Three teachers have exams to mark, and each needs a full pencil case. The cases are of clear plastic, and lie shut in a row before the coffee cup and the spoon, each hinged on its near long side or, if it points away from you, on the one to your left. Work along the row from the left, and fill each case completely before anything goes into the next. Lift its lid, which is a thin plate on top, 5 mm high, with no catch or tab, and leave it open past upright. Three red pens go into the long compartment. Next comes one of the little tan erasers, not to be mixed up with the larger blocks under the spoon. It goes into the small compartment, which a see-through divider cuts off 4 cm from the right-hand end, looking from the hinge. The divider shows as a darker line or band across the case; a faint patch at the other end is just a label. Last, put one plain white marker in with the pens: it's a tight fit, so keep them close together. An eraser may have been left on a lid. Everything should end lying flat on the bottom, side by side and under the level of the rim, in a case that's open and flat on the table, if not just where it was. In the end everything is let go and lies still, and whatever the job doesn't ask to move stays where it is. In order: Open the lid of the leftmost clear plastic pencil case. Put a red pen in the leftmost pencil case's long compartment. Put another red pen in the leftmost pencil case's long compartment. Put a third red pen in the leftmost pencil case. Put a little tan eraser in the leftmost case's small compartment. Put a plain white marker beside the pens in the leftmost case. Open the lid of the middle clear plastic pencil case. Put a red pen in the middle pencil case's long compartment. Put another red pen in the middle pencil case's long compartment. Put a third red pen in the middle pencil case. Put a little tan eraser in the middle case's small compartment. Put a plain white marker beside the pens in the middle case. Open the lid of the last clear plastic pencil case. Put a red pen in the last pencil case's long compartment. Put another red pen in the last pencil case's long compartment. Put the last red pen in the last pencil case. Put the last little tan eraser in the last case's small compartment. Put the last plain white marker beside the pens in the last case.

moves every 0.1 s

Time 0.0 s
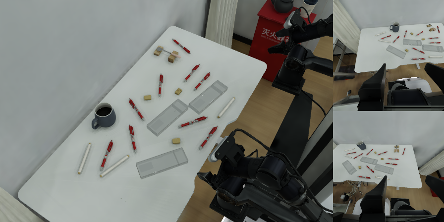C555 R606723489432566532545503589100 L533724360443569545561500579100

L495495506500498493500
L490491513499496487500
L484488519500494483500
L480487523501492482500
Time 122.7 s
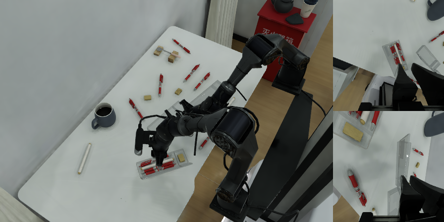C555 R519785441456584533439445558018 L490764390479596516506485599030

R521473516495505500500 L485510543501515504500
R522477524494506500500 L485510543500516505500
R522481528493507500500 L485510543500516505500
R521483531492507500500 L486510543500516505500
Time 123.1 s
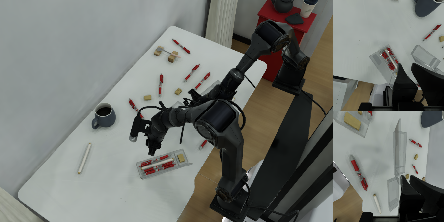C555 R526779448459585533441448562018 L486768401479596518520486597030

R521484532492507500506 L486510543500516505500
R521485531493507500506 L486510543500516505500
R521486531493506500500 L486511543501516505500
R522486530493506500500 L486512542501517505500
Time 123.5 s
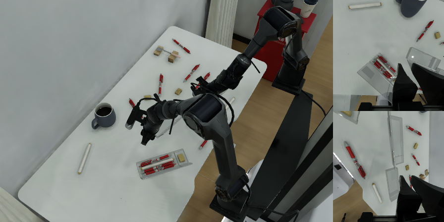C555 R536774460464588530446453570023 L481773416479595522539488591030

R522486531493507500500 L486513542501516505500
R522485531493507500500 L487514542501515505500
R522486530493507500500 L488515542501515504500
R523487530493506500500 L489515542500515504500
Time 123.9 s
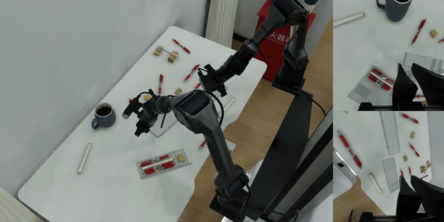C555 R544769471467590529451458576023 L477780428479594525554490583030

R523488530493507500500 L489514542500515505500
R523489531493507500500 L490514541500514505500
R523490531493507500500 L490515540500514505500
R523492531493507500500 L490515539500515504500
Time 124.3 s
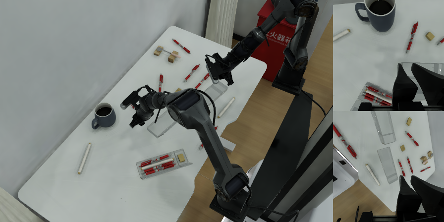C555 R552766482470592527456462581023 L473785439478593529565492575030

R523493531493507500500 L490515539500515504500
R523493531493507500500 L491515540500514504500
R522492531493506501500 L492515539500513504500
R522492531494506501500 L493514537500513504500
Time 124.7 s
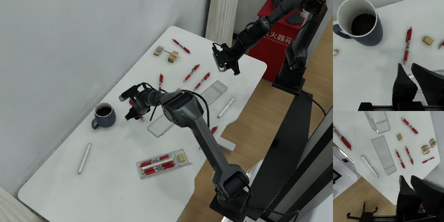C555 R563764494475594523464469588023 L469793453479592532578496563030

R522493531494506501500 L494513534500512504500
R523493531495507500500 L495512531500511504500
R523492531495507500500 L496512529500509503500
R521492528495506501500 L497510527500508503500
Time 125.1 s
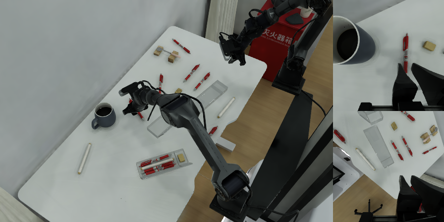C555 R571762505479596520470474592023 L466799462479591535584499554030

R515494520497504501500 L499506520500506502500
R513494516498503501500 L501501512500504501500
R512493515498504501500 L502497507
R512493515498504501500 L502495505
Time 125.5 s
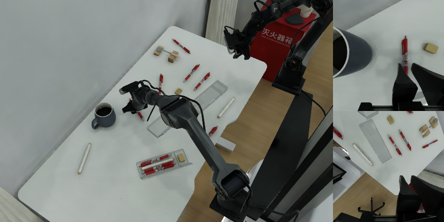C555 R577761510480596518473477594023 L465801465479591535586500550030

R507494510498503501500 L502495505
R505494509499503502500 L502495505
R504493508500502502500 L502496504
R503493508500502502500 L501497503
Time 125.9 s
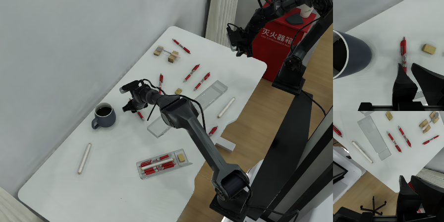C555 R580760512482597516475479595023 L466800466480591535587500550030

R504494508500502502500 L501498501
R503494508500503502500
R503493508500503503500
R502494506500502503500
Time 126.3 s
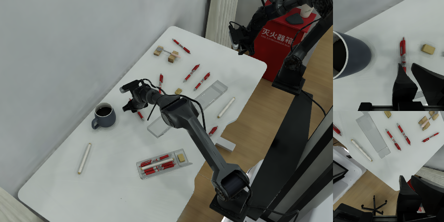C555 R582759514482597516477480595023 L466800466480591535587500550030

R500495505
R498496503
R497497503
R497497503
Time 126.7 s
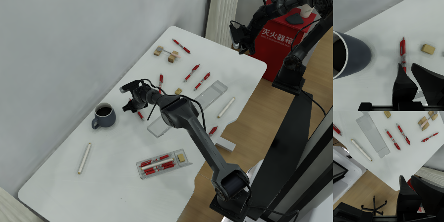C555 R583759514482597516477480595023 L466800466480591535587500550030

R497497503
R497497502
R497497502
R498498502
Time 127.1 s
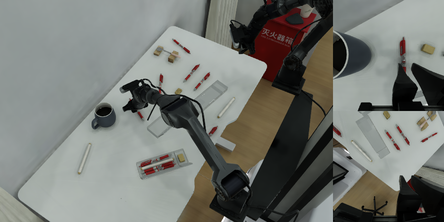C555 R583759515481597516478480595023 L466800466480591535587500550030

R498499502
R498499502
R498499501
R498499501
R499499501
hold
L498513507
L497526513
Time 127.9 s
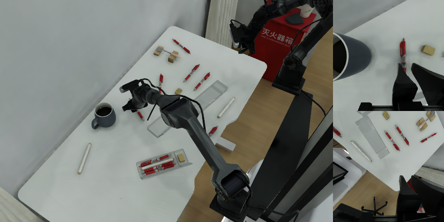C555 R582758515480597516478480595023 L465801468479591536587500550030

L499527512
L503524505
L502515501
L500508500
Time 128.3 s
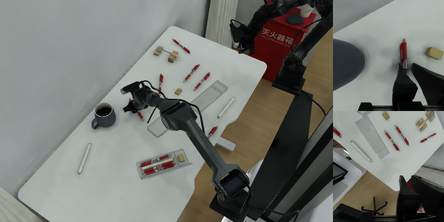C555 R582758515480597516478479595023 L465807470479591536587500549030

L499506499
L500507499
L501507498
L501506498
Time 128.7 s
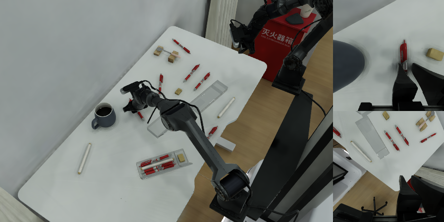C555 R582758515480597516478479595023 L465807471479591537587500549030

L501506498498499499470
L501505498498499499470
L501506497498499499485
L501505497499499499491
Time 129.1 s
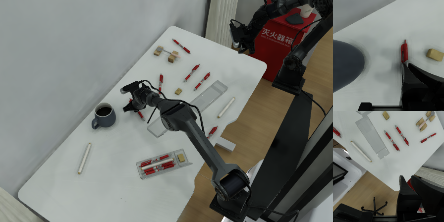C555 R582758515480597516478479595023 L465807471479591536587500550010

L501505497499500499491
L501505497499500499491
L502492492499502500491
L502478486498504500491
L508476485496511499491
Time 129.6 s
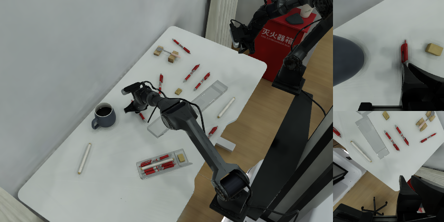C555 R582758515480597516478479595023 L467806468482592534588500547010

L511473489496517499491
L514476492496521498491
L516481492496523498491
L517485491496524497491
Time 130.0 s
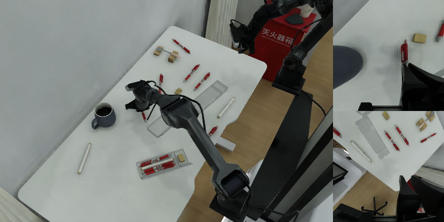C555 R582758515480597516478479595023 L473801465492595531597500525010

L517487491497524497491
L517487492498524497491
L517486492499524497491
L517487492500524496491
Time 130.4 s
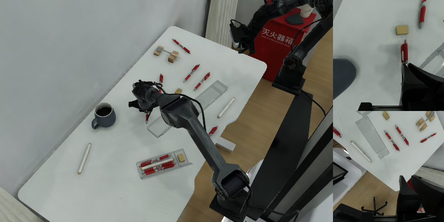C555 R582758515480597516478479595023 L480799462505596527600496497010

L518488492501524496491
L518489492502524496491
L518490491502524495491
L518491491503524495491
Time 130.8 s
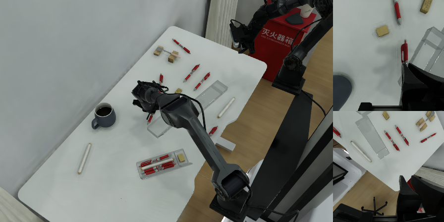C555 R582758515480597516478479595023 L487798459518595524595490470010

L518491491503524495491
L518492492504523495491
L515493493504520495491
L513494494504516495491
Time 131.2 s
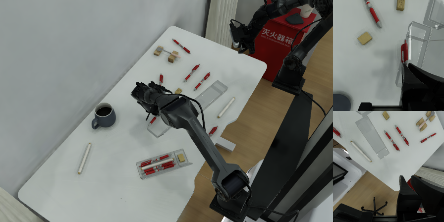C555 R582758515480597516478479595023 L492798456528594521584486447010

L510497495504513496491
L508499496504510496491
L508501496503509496491
L508502496503508496491
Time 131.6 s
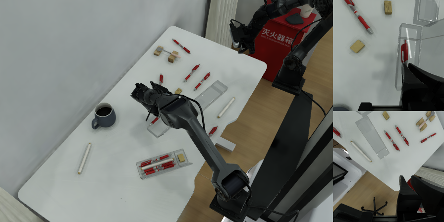C555 R582758515480597516478479595023 L495798455534592520576485437010

L507503496503508497491
L505501497503507497491
L504500498502504497491
L502498498
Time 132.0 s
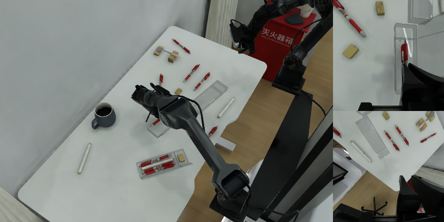C555 R582758515480597516478479595023 L498800454538591518571485431010

L500496500
L499496500
L498496500
L498496500
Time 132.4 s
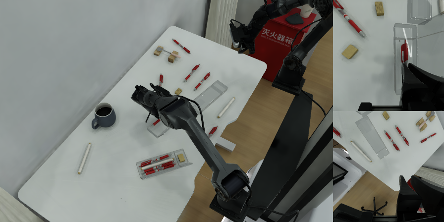C555 R582758515480597516478479595023 L498800454538591519571484431010

L499496500
L500497501
L500497501
L500498501
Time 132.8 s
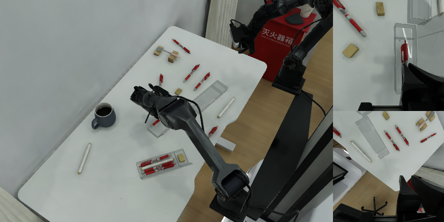C555 R582758515480597516478479595023 L497799454539590519571484431010

L500498500
L499498501
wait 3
L502503503
L505506505
L504509505
L504512504
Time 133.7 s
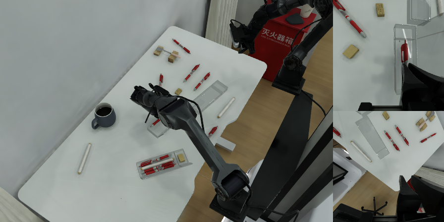C555 R582758515480597516478479595023 L497800454539590520571484431010

L503515504
L502516503
L501515504
L501514504
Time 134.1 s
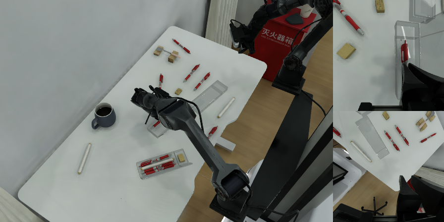C555 R582758515480597516478479595023 L498803454539590519571483432010

L501511504
L501511503
L501512503
L501510503
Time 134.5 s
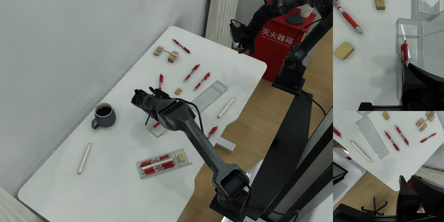C555 R582758515480597516478479595023 L498805454539590519571484432010

L501508503
L501506503
L501505503
L501505503
L501505503
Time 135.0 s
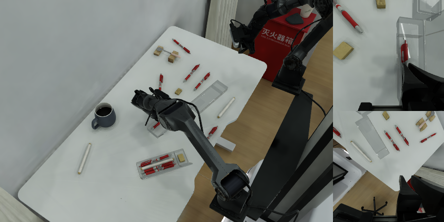C555 R582758515480597516478479595023 L498806455539590520571484432010

L501504502
L501503501
L501502501
L501502500
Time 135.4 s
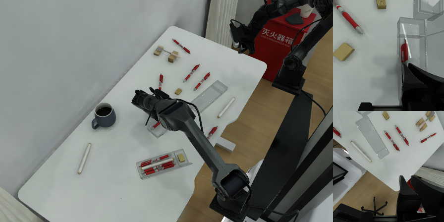C555 R582758515480597516478479595023 L498807455539590520571485431010

L501502500
L501502499
L501502499
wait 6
R495500488499497498500 L501501499499500500514
R489500477497494497500 L501501499499500500510
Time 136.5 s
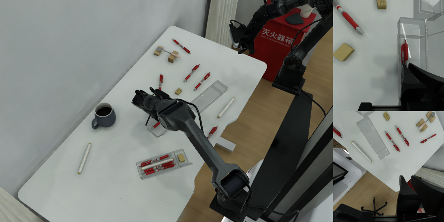C555 R581758513480597516476480595023 L498807455539590520571485431016

R485505467496493496500 L499496498499500500506
R486510464496492495500 L496488498
R487515463496491494500 L493478497
R487517463496491494500 L492470496
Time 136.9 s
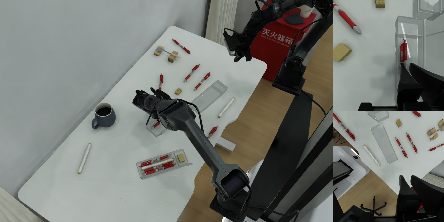C555 R576760502482598509467485593023 L498806455539590519571484431019

R487517463496491495500 L491462490499498502500
R486517463496492496500 L490458484499495503500
R485517463496491496500 L491461475497492504500
R484517462496491496500 L489465470497489506500
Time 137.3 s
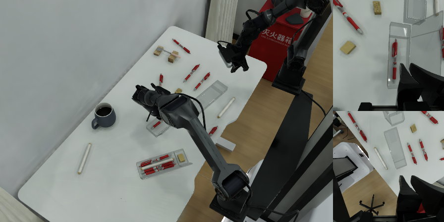C555 R571765490486599504456490589023 L498795449536591518574483435019

R484517462495492497500 L489470466496487507500
R485517462495492497500 L489472464496486508500
R486518462495492497500 L490473464496486508500
R486519462495491497500 L490473463497486508500
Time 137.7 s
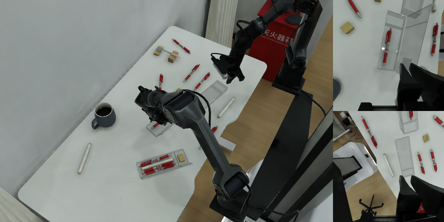C555 R566770479488599498449496586023 L498789439529594517582485445019

R486521463496491497500 L490474463497486508505
R487522463496491497500 L490474463497486508505
R487522464496491497500 L490474463498486508500
R487523464495491497500 L490474462498486508500
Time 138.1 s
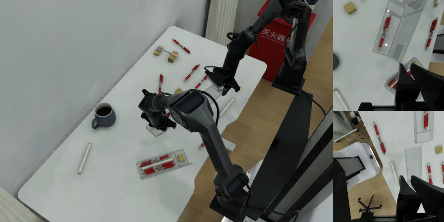C555 R560777466491599491440502580023 L497781425518597515591489460023

R488523464495491498500 L490475462498485508500
R488523464496491498500 L491476462498485508500
R488523464496491498500 L491477461499485508500
R488524464496491498500 L491479460499485509500
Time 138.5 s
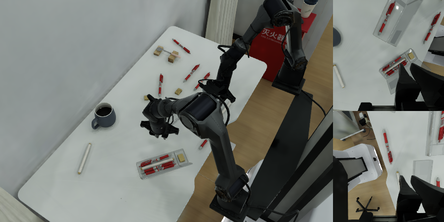C555 R554784455494599485433507574023 L497774412509599514597495475023

R490524464495491498500 L491480460499485509500
R491523464495491497500 L492482459499484509500
R492523466495491497500 L492482459500484509500
R492523467496492497500 L492482459500484509500
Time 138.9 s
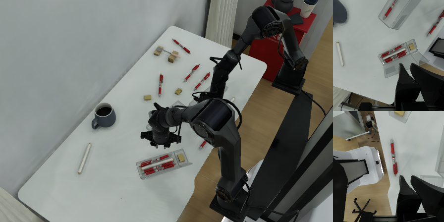C555 R549790444495598479426510567023 L496770398499599513600502491023

R494522469496492498500 L492482459500485509500
R497522470497493497500 L492482459500485510500
R499522473497493497500 L492482459501485510500
R501521476497494497500 L493483462501486509500
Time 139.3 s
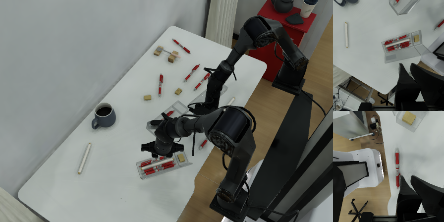C555 R545796436496597476423512562023 L495766386489599511599510505023

R503515483498495497500 L494487473501490507500
R506509489499497497500 L496488478501492506500
R507505494500498497500 L497488480501493505500
R508504496500498497500 L497488480501493505500
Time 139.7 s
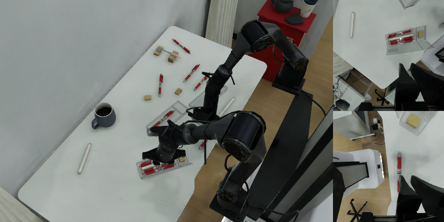C555 R544799433497597474421513560023 L495762377483598511598516516023

R508504497500499497500 L497490485501495504500
R509505497500498497500 L498491487501496503500
R509505498500499497500 L499492488501497503500
R507504498 L499492489500497503500
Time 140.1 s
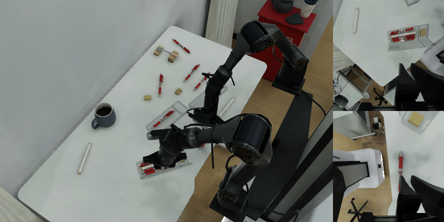C555 R545800432498597474421514559023 L496761374480597511596518520023

R505502499 L500492490500497503500
R503501499 L500492490500497503500
L500493489500497502500
L500494490500497502500
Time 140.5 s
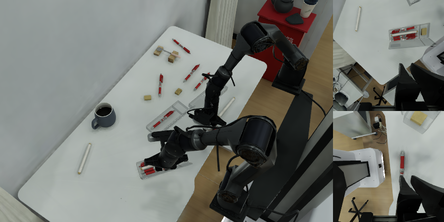C555 R546800432500597474421515559023 L496759371478597511595520522023

L499495493
L499495496
L498496497
L498496497
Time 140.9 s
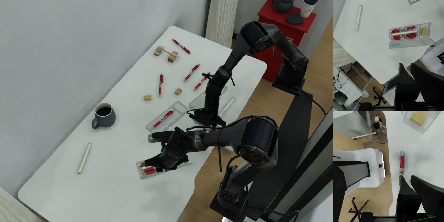C555 R546800432500597474421515559023 L496759371477597511595520523023

L498496497
L499497497
L499497498
L499498499
